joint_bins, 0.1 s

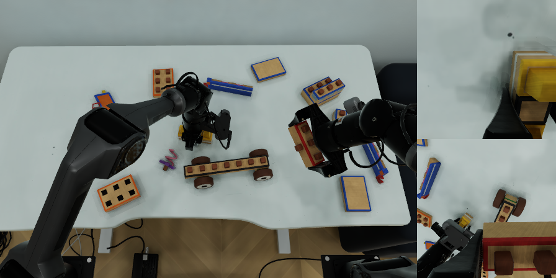R joints 7 82 -44 21 43 56, 269 -210 207, 20 30 -93, -85 -41 -32, 95. L joints -36 146 -103 4 52 59, 377 36 17, 0 0 -100, -99 16 0, 42. Camera -3 6 854, 40 -1 -92, 0 -100 1

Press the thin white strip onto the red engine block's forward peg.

128 128 128 128 128 128 139 128 128 129 129 126 127 0
